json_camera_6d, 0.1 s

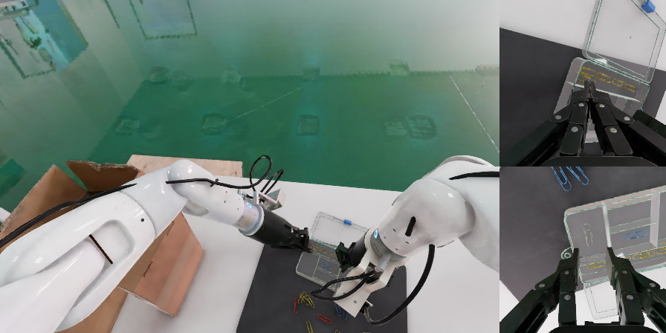R 246 256 620, 8 54 84, -78 -49 39, 28. L 158 218 684, 66 45 60, 75 -40 -53, 0. Camera 713, -12 -64 -76
{"right": {"position": [0.246, 0.256, 0.620], "rotation": [-0.621, 0.684, -0.382, -0.780, -0.490, 0.390], "gripper": 0.028}, "left": {"position": [0.158, 0.218, 0.684], "rotation": [-0.003, -0.797, 0.604, 0.747, -0.403, -0.529], "gripper": 0.000}}

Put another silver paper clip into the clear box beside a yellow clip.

{"right": {"position": [0.257, 0.233, 0.641], "rotation": [-0.480, 0.770, -0.421, -0.875, -0.385, 0.293], "gripper": 0.000}, "left": {"position": [0.156, 0.222, 0.685], "rotation": [0.003, -0.795, 0.606, 0.754, -0.396, -0.524], "gripper": 0.000}}
